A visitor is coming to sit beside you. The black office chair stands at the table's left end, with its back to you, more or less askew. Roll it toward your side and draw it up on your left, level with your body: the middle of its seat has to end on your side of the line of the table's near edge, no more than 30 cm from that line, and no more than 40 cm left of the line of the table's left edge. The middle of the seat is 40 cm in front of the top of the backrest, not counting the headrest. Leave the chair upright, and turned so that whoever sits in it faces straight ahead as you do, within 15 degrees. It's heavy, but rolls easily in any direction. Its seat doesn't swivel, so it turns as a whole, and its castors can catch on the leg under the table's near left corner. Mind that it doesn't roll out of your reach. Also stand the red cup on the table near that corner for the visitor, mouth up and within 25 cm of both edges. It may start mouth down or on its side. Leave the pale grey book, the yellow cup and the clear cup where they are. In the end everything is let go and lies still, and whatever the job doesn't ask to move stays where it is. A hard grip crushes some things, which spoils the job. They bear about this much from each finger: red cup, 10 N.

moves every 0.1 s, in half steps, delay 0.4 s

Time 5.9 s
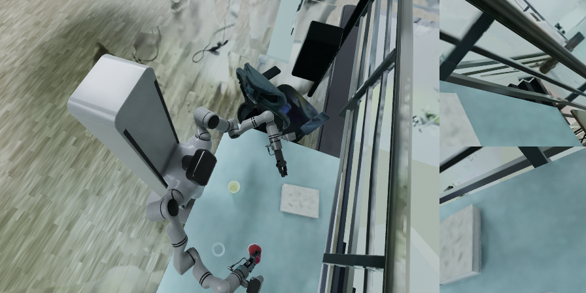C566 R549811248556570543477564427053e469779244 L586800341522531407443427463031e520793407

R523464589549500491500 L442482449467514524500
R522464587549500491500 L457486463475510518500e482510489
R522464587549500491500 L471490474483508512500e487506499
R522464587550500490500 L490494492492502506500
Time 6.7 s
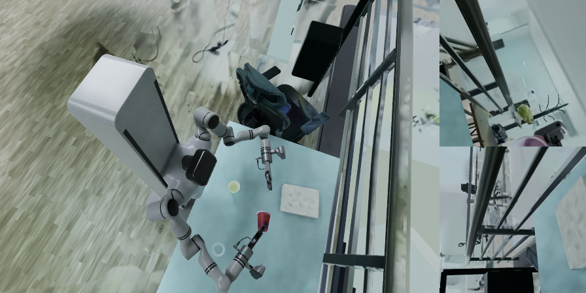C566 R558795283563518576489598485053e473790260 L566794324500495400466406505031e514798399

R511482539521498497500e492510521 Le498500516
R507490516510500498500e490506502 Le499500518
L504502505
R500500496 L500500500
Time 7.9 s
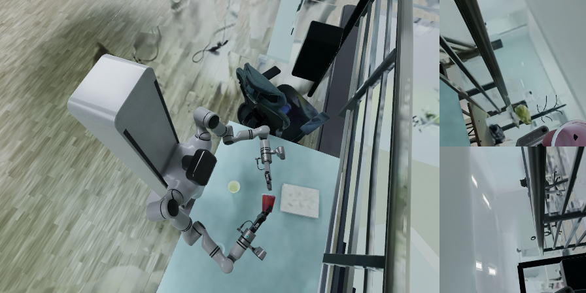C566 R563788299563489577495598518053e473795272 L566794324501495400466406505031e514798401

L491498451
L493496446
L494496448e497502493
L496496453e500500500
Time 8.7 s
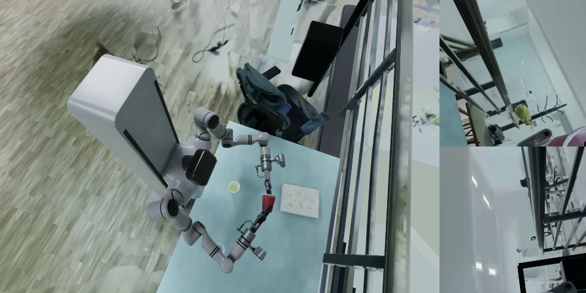C566 R563788299563489577495598518053e473795272 L565793310500495400466406505031e512798396

L498500496500502500494e501498508
L499500498500500500494
L503500501500498500494
L500500500500500500494
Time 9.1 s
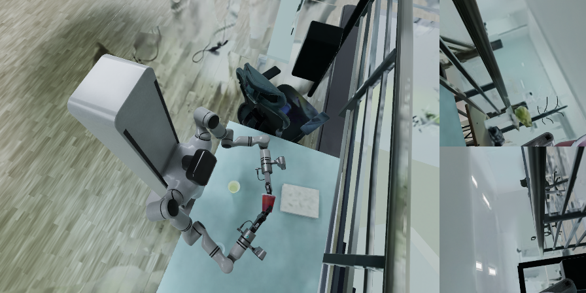C566 R563788299563489577495598518053e473795272 L565793308501495400467406505027e512798396

L498502501500500500494
L498500501500500500494
L500500500500500500494
L499500498500500500494
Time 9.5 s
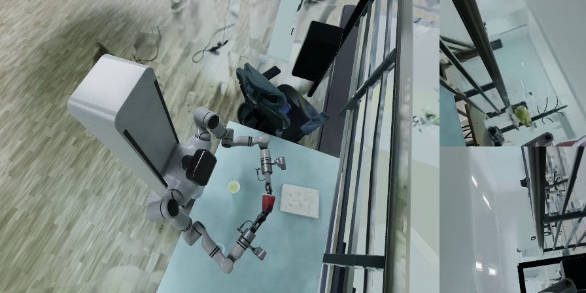C566 R563788299563489577495598518053e473795272 L565793308501495400467406505020e513798397

L500500500500500500495
L500498500500500500495
hold
hold
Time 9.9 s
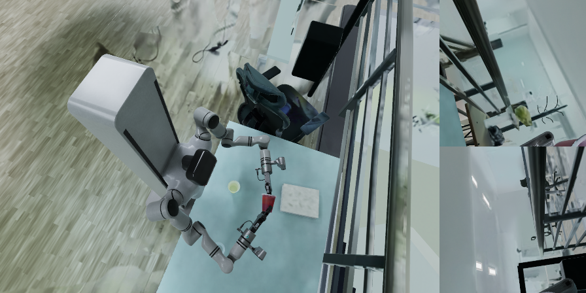C566 R563788299563489577495598518053e473795272 L565793308501495400467406505011e512798397

hold
hold
hold
hold
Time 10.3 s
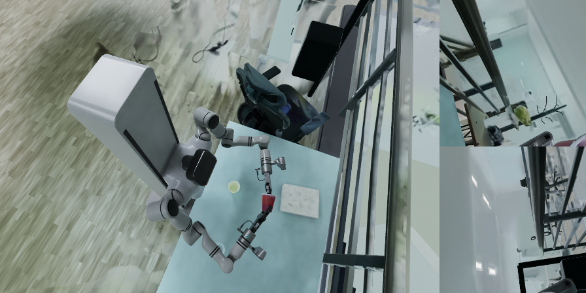C566 R562788300563489577495598518053e473795272 L565792308500495400467406505005e513798397

hold
hold
hold
R500500500500500500514
R500500500500500500512
R500500500500500500508
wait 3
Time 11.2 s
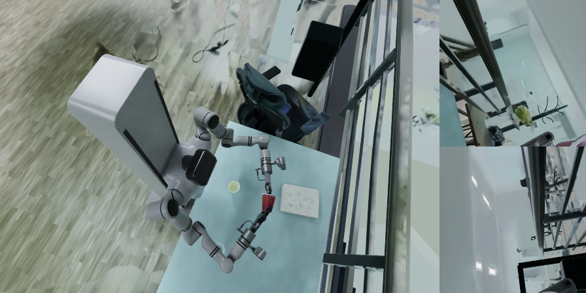C566 R562788300563489577495598518063e473795272 L565793308501495400467406504004e513798397

hold
R485504482 L493508527512500497500
R473506464 L486518552524500496500
R462508449 L483530583536500492500
R456508446 L477538598544500491500e494486593
R464508455 L478540611550500488500e495476601
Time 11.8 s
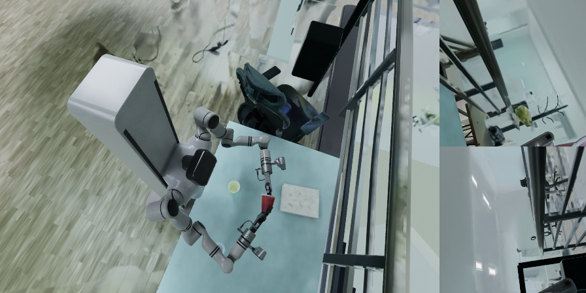C566 R561788299562489577495598518064e472795271 L564793310500498400466406502004e512798400

R477506469 L478542616551500488500
R489504485e484498479 L477542618553500487500
R496502495e486498484 L477540618552500489500
L476540621550498490500
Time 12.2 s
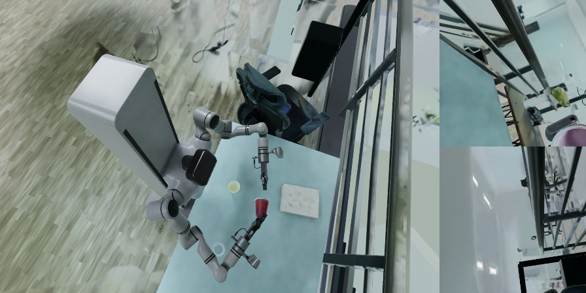C566 R554789289563489577495598518064e469795266 L559799328500526404462411475004e511796414

L476540621550500488500
L473540624548500489500
L474538626544498491500
L473540629542498492500
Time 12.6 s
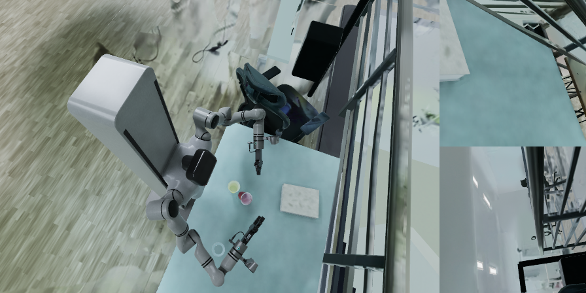C566 R552789287563489577495598519064e467795263 L554807351504559419455429446004e510788430

L471540630542500492500
L470540628541500494500
L470540628541498494500
Re491498491 L474546617534498493500e428474530
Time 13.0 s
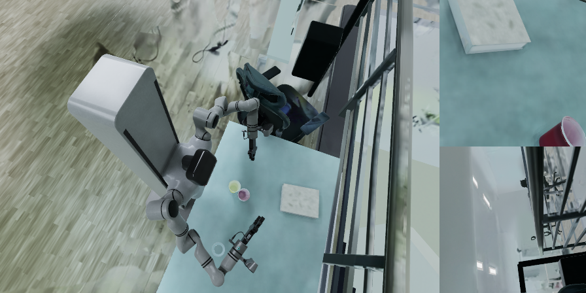C566 R552789287563489577495598518064e467795263 L548815377509581442451453427004e504781441

Re491498489 L474552606527498497500e421484518
R500500496 L476564588517496499500
L481572570508496499500
L485570553
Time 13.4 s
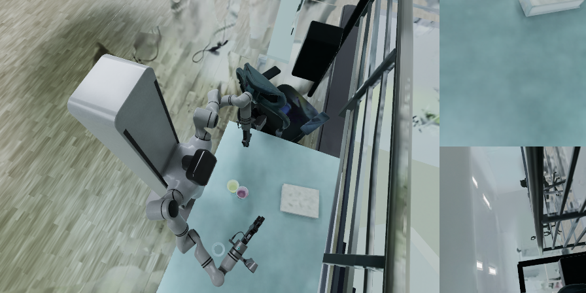C566 R552790288562489577495598518064e466795263 L543823402514593466448478418004e493777447

L488566541
L493554523
L495542513
L498526505
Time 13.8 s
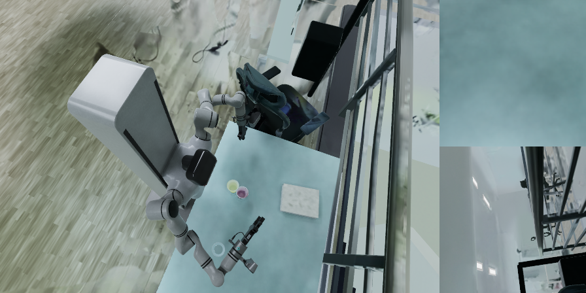C566 R552790287563489577495598518064e465795262 L539837417515596475448486416004e480777447

L499518503
L500510500500500500520
Re492498493 L500504500500500500520
Re492498493 L501500502500500500514
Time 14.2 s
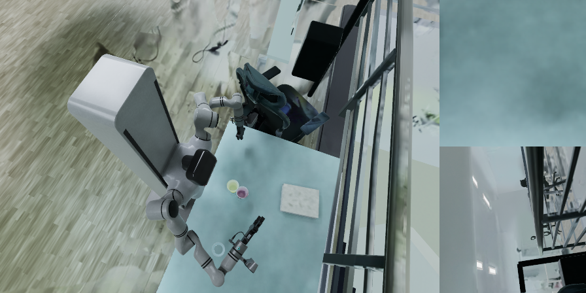C566 R552789287563489577495598518064e465795261 L538845421515596474449485415004e475780444

hold
hold
hold
hold
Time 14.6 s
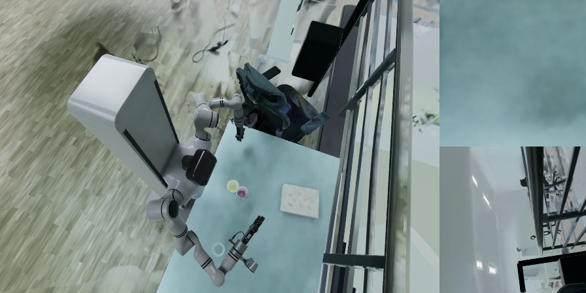C566 R552790287563489577495598518064e465795261 L538847421515595474449485415023e475780444

hold
hold
hold
hold
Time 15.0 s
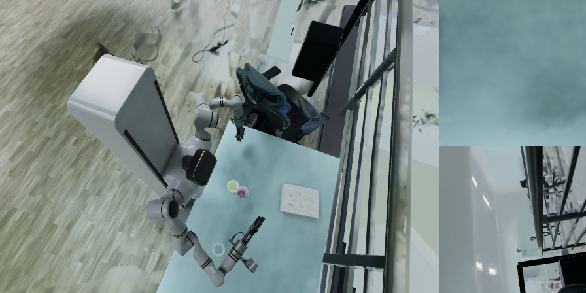C566 R552790287563489577495598518064e464795261 L538847421515595474449485415024e475780444

L500488476502502504508
L503478453505504506508
L506464427507510510505
L505454414510512513500
L508448402509516511500
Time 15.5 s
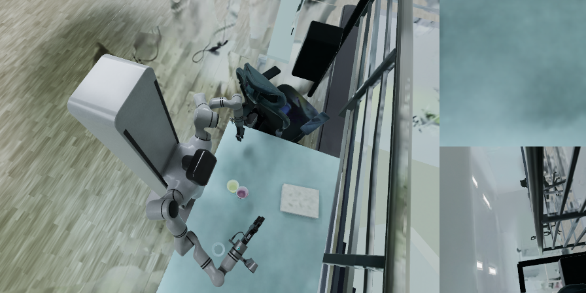C566 R552790287563489577495598518064e464795261 L538846419514596475450485415027e478781444

L508446397509516511500
L507448394509514511500e657468459
L506448392509516509500e650454443
L504454393507514506500
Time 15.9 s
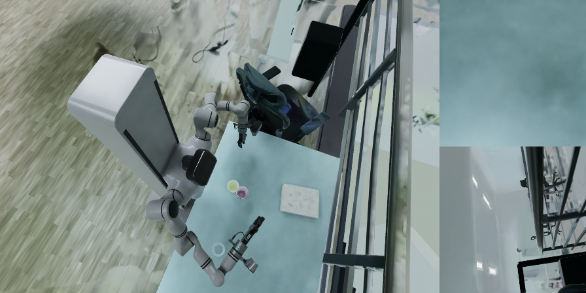C566 R552790287563489577495598518064e464795261 L538837402503598480448485416031e497780442

L500460388504510505500
L490466381502508504500e591462401
L486468381501508502500e577454404
L489472393500508500500
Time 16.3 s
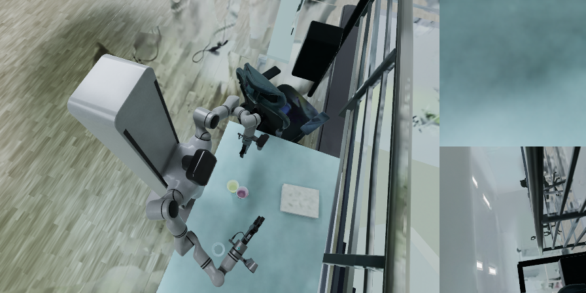C566 R552790287563489577495598518064e464795261 L539827381494599486444485418031e525775431

L488476400
L488484426e529462438
L493488451e522458466
L499492478
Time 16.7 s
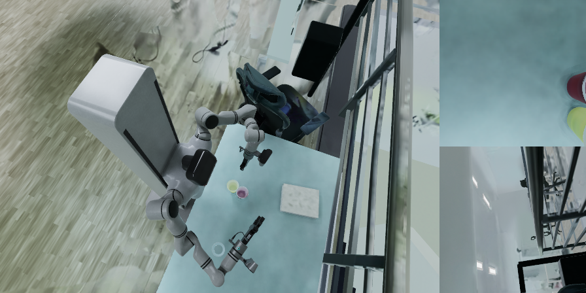C566 R552790287563489577495598518064e464795261 L537821358491599488442485420031e541768413

L499498494
hold
hold
L507518490
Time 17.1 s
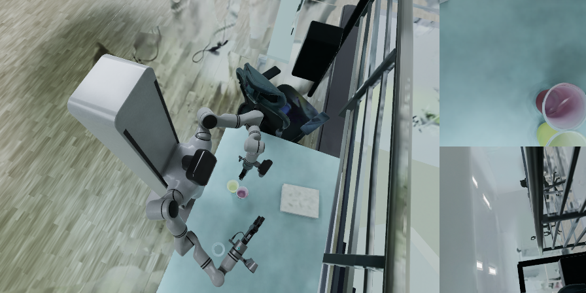C566 R552790287563489577495598518064e464795261 L535819346491599487441485421031e546763403

L515536480
L522554470
L524564465
L519568469e491524484
L511566475
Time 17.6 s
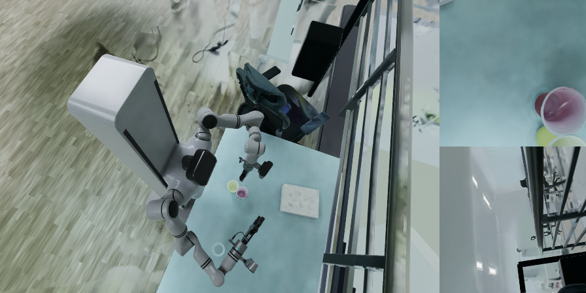C566 R552790287563489577495598518064e464795261 L537824344492599488440485421031e545764401

L503558483
L497554488
L495546494
L494538496
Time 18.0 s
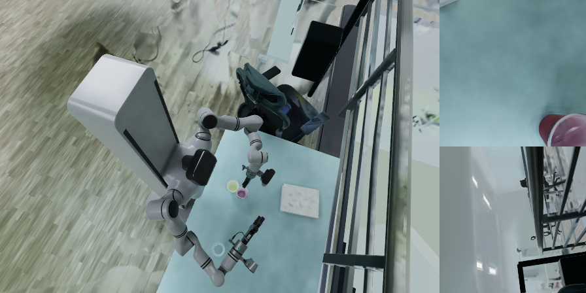C566 R552790287563489577495598518064e464795261 L541835339492599488440485421031e544768399

L496526495
L497520497
L499510498500500500495
L499504498501500502495
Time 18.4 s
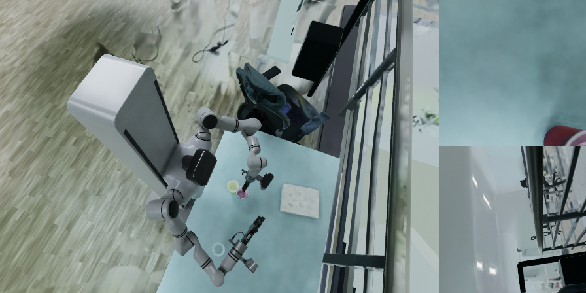C566 R552790287563489577495598518064e464795261 L541845337491599488440485421031e541773398

L499502498500500500494
L497500499500500500494
L497500499500500500494
L500500500500500500494
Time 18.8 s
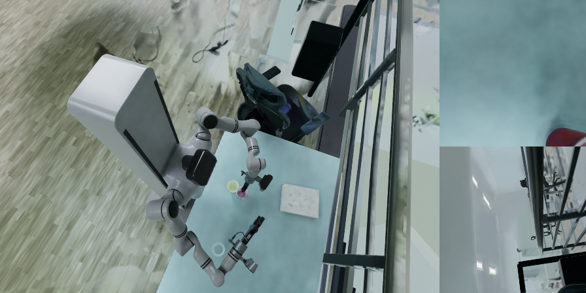C566 R552790287563489577495598518064e464795261 L541847337491599488441485421028e541774398

L500500500500500500494
L500500500500500500494
L500500500500500500494
L500500500500500500494
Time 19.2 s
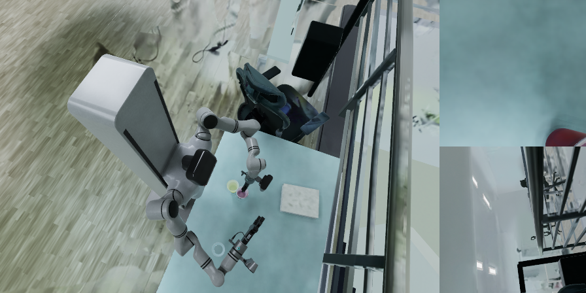C566 R552790287563489577495598518064e464795261 L540847337491599488441485421020e541774398

L500500500500500500495
L500500500500500500495
L500500500500500500495
hold
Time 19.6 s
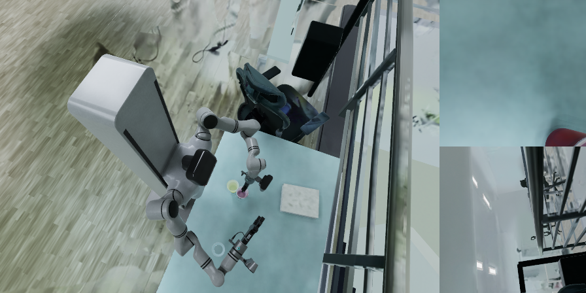C566 R552790287563489577495598518064e464795261 L540847337491599488441485421012e541774398

hold
hold
hold
hold
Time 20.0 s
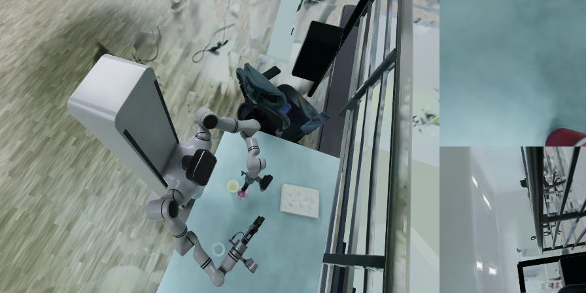C566 R552790287563489577495598518064e464795261 L540847337491599488441485421002e541774398

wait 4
L500500500500500500518
L500500500500500500518
L500500500500500500513
hold
hold
